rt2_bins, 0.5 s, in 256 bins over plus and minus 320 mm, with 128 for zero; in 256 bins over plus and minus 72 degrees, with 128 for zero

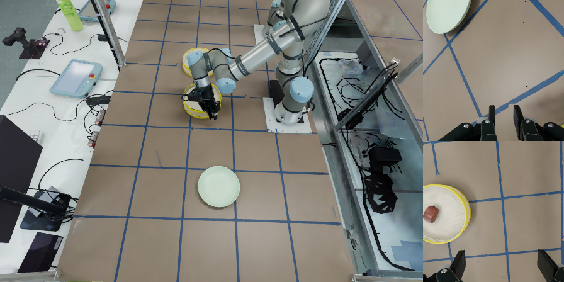R 496 -223 339, 0 0 -100, -9 -100 0, 89. L 430 464 94, -30 45 -84, 72 -46 -51, 27. Camera 469 1130 1012, -3 -49 -87, -100 -2 5

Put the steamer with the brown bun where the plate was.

0 128 128 128 128 128 128 0 128 74 135 117 111 167 181
